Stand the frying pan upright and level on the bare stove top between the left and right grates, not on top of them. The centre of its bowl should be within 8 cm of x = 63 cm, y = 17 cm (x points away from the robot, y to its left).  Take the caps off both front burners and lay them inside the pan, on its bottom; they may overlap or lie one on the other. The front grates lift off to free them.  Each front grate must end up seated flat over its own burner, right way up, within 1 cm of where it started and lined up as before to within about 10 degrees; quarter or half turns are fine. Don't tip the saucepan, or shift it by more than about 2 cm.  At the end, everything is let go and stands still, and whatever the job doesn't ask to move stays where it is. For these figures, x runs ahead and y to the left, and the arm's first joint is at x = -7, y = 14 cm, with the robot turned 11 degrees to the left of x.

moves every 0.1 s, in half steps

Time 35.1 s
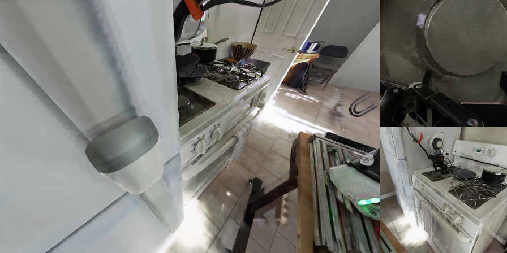C544 R478572362500600499452499412088e577466308

R506498500
R504498499
R504498499
R504498499
R504498499
R504496499
R503496500
R503496500
R503496500
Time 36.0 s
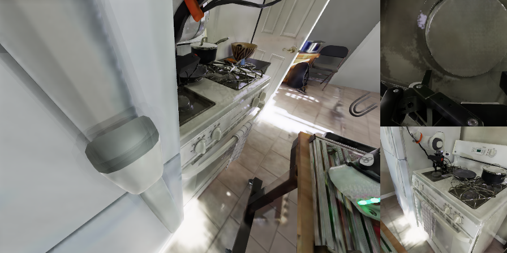C544 R478573362500600500452500412088e578466308

R503496500
hold
hold
hold
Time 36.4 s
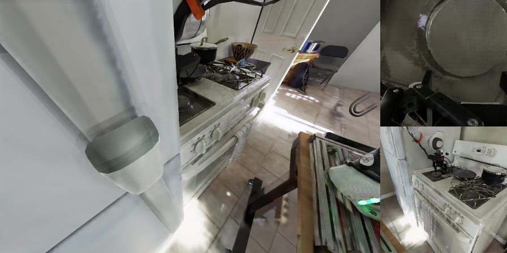C544 R478572361500600500452500412088e578466308

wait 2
R511500494
R521498490
R531496485
R536494482
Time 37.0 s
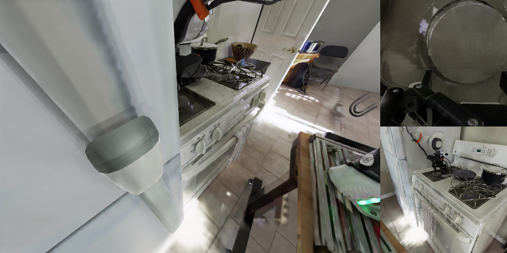C544 R481572360500600500452500412088e579464307

R538494481
R538494481
R535496481
R535496481
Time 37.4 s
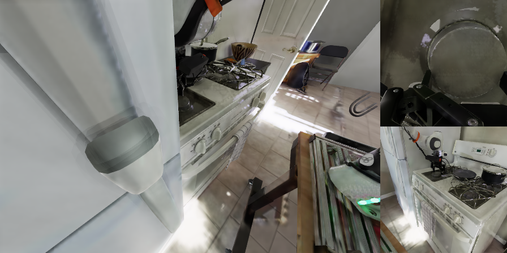C544 R485572358500600500452500412088e582460306

R534496482
R532496484
R524496490
R514496494
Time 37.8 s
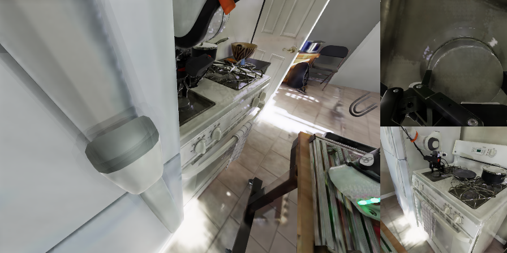C544 R490572355500600499453500412088e586457304

R506496497
hold
R499498501503500500460
R497498503501500499460
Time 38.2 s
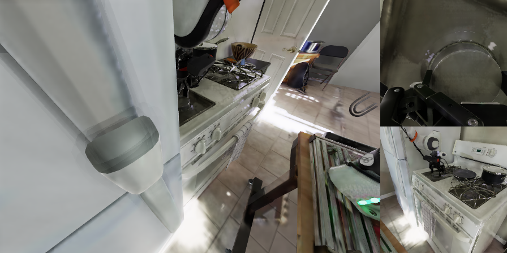C544 R491572355500600500453500412087e586456304

R497500503500500500460
R497500503500500500460
R497500503500500500460
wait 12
R499482501
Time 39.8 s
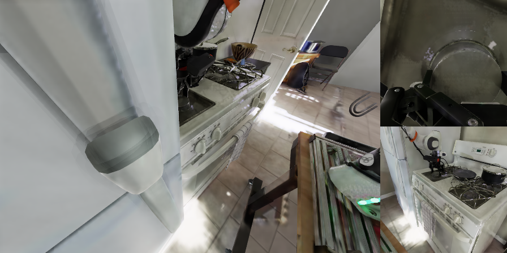C544 R490571355500600500453500412087e586456304

R500464506
R503432511
R509406514
R517394531497502497490
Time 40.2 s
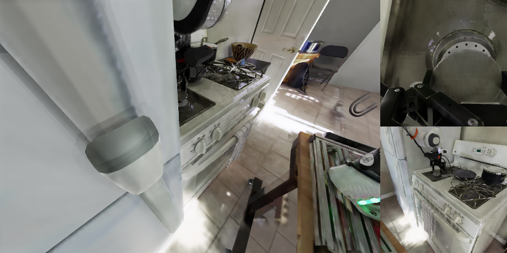C544 R488564358499600501452500412087e587455304

R523392548497504497490
R532418582497508497490
R536446607499512496490
R537474625499514496490
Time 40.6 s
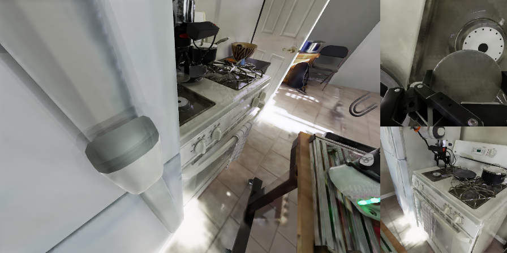C544 R492551370499600501446500416087e590454307

R532492631497514497490
R525502633497512497490
R519506633496512499490
R515504631494512497490
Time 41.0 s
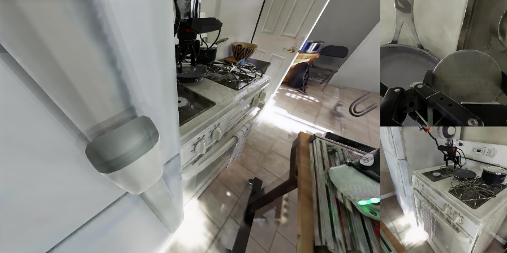C544 R497550391500600503438502421087e588459314

R512502631493514499490
R511506627494514500490
R506512623494512500490
R503532595494508500490
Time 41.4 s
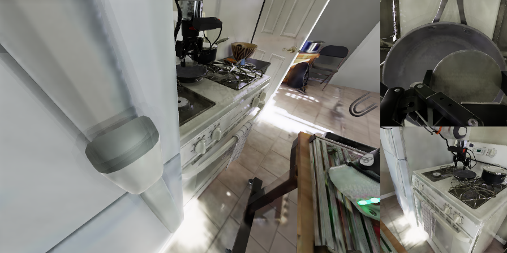C544 R500551409501600502431502428087e585468324

R498548571494504500490
R495564540
R493572518
R493570507496496501490
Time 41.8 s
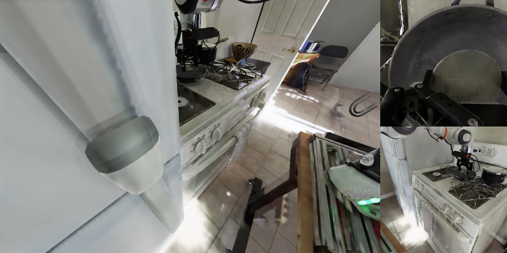C544 R501560416503600501429503429087e582477329

R493564504496496504490
R493550504497496506490
R494538503497496506490
R496530501497496506490
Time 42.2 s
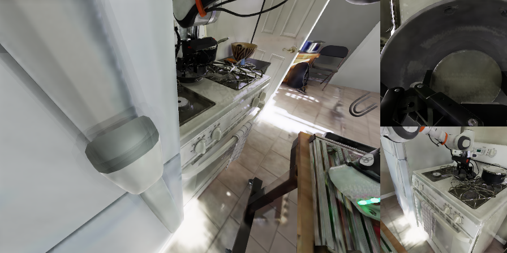C544 R500568417503600501429503429087e580481330

R497526500497496506490
R499518499496496507490
R500512497496496507490
R499506496496496507490
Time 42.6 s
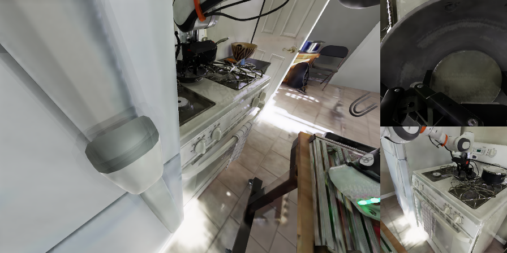C544 R500570417503600502429503429087e580482330

R501504496494496506490
R501504496494496506514
R501504496494496506500
R501502496496496504500
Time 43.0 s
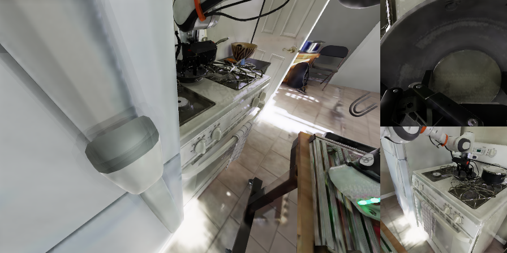C544 R500571417501600501430502429089e580482331

R501502496
R503500494
R503500494
R503500494
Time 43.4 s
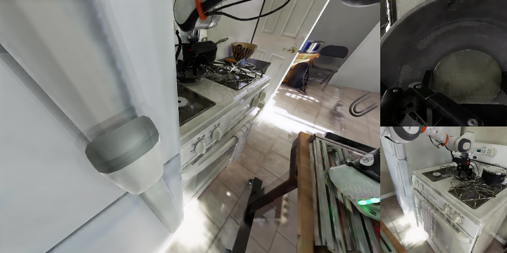C544 R500571417500600500431500428089e581481331

R503500494
R503500494
R503500497
hold
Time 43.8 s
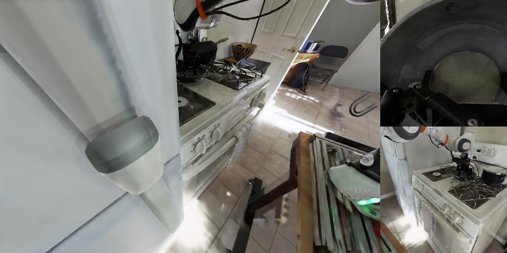C544 R500571417500600500431500428089e581480331

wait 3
R500482500
R500464500
R501428501
R503398500
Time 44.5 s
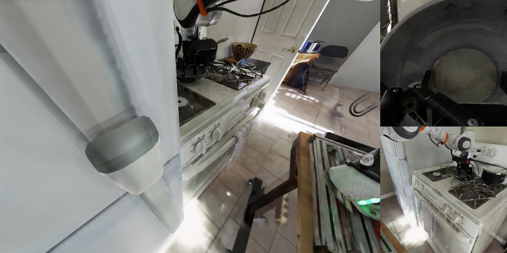C544 R499567416499600500431499428089e582479330

R517378500
R531372505
R568392510501506496500
R602416515501510496500
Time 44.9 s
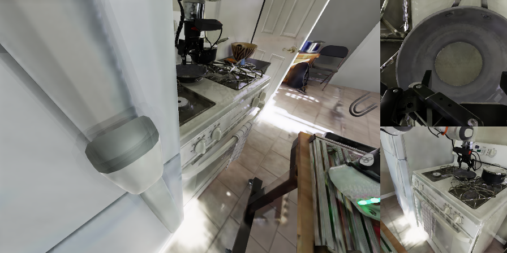C544 R503550417497600499430497429089e586472329

R642446518501512493500
R669462516500512492500
R678470514501512493500
R681472511504512496500
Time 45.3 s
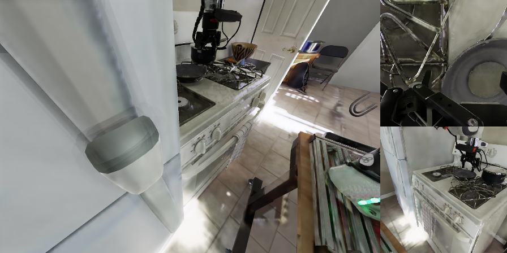C544 R524545420499600498425498434089e595460326

R673478509506512497500
R664484506506512497500
R640498505506510497500
R617510505506506497500
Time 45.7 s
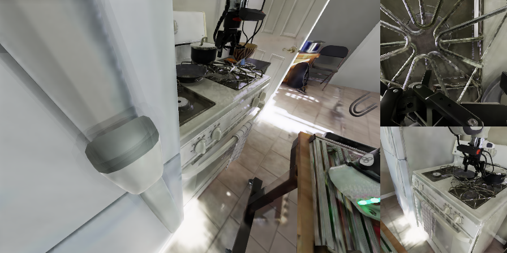C544 R547544421499600498421498439089e606451321

R598526508506504497500
R584536511506502497500
R568536516506500497500
R554532519507500496500
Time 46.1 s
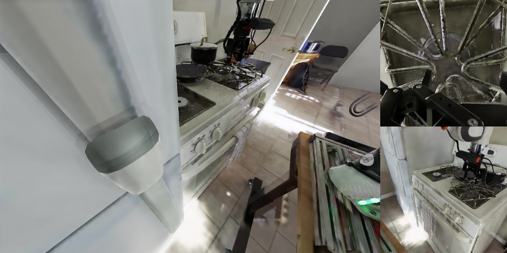C544 R559551420499600497420497440089e610448319

R536514521507500496500
R522498521506500497500
R513486521506498497500
R510482524507500498500
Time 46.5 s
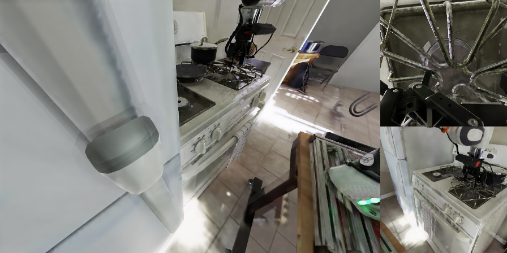C544 R561554420499600497420497440089e611448320

R510482524507500498500
R510482524506500497500
R509486520506500497500
R504490515
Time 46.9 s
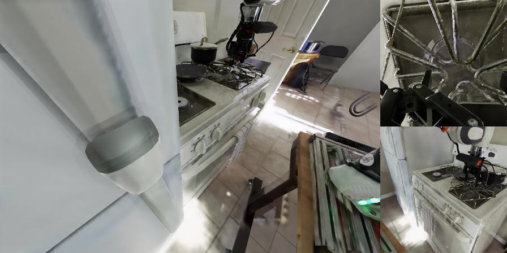C544 R562552421499600499420499440089e611447319

R500494511
R499498507
R497500506
R497502503
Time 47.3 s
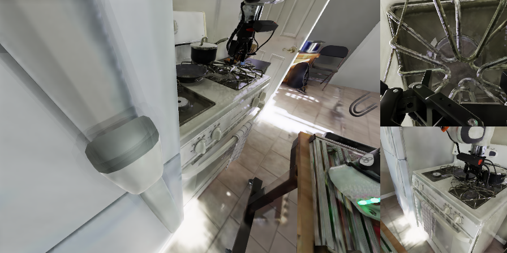C544 R563551422500600500421500439089e611447319

R497502503
R499504501
R499504501
R499504501
R499504501
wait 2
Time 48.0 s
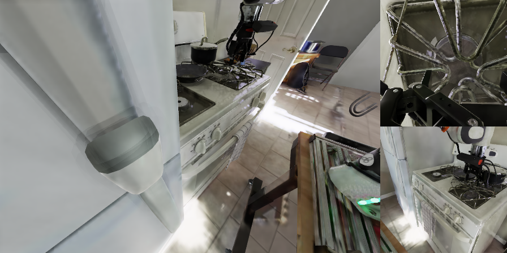C544 R562552422500600500421500439089e611447319

hold
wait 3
R500506497
R500514497
R500522497
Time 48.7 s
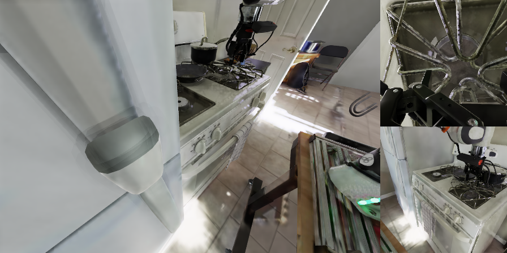C544 R562553423500600500421500439089e611448320

R499528499
R499530499
R497530500
R496522501
